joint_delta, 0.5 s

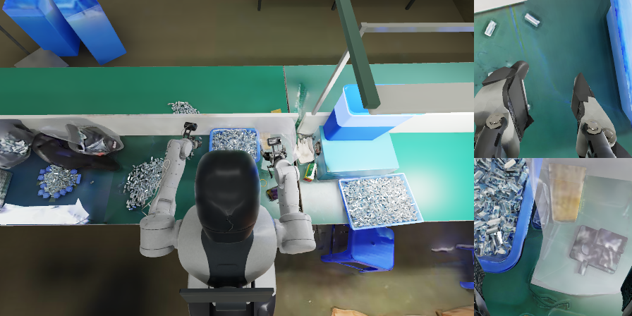R joints -89 -80 92 -125 -76 -3 63, 457 -230 189, 80 15 -59, 17 -99 -2, 121. L joints 60 -75 -76 -87 64 0 -69, 547 201 107, 53 -20 -82, -23 -97 9, 34. Camera -45 -31 1319, 37 0 -93, -1 -100 0

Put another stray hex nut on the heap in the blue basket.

L469517511596508504527501
